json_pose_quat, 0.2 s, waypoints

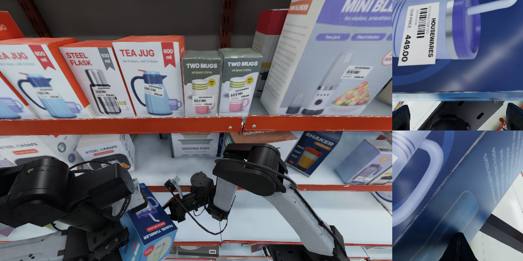R 118 148 340, -32 94 -14, 62 10 -78, 0. L 53 222 440, 9 -10 -99, -78 -63 -1, 81. Camera -76 12 883, 77 1 -64, 1 -100 -1
{"right": {"position": [0.118, 0.148, 0.340], "rotation": [0.645, -0.663, -0.363, -0.111], "gripper": 0.000}, "left": {"position": [0.053, 0.222, 0.440], "rotation": [0.026, 0.900, -0.430, 0.063], "gripper": 0.081}}

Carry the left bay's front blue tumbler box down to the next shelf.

{"right": {"position": [0.113, 0.149, 0.342], "rotation": [0.648, -0.658, -0.370, -0.102]}, "left": {"position": [0.061, 0.228, 0.428], "rotation": [0.030, 0.896, -0.430, 0.106]}}
